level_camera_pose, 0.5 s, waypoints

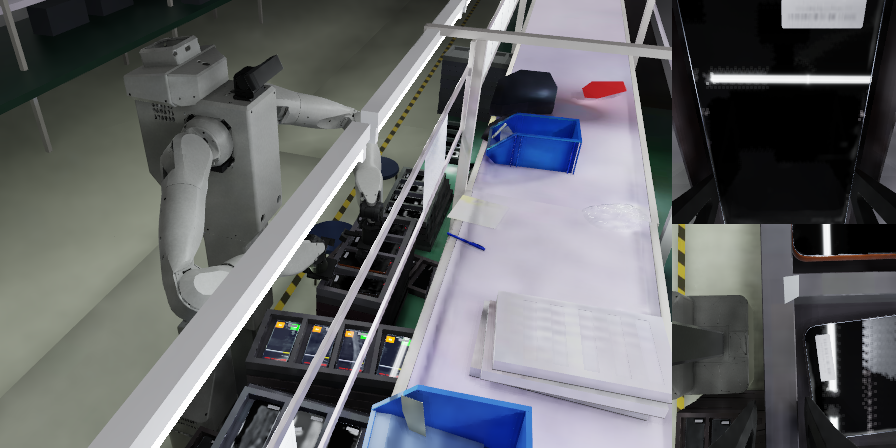R -38 1236 1499, 18 89 43, 94 -2 -35, 29. L 113 1242 1591, -1 100 1, 33 -1 94, 78. Camera 1603, 0 56 83, 100 0 0
R490809625518589543594498465029 L528811648499600501533499594078

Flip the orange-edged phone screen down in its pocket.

R493799626529581550595480477041 L529801646495599487533514593064
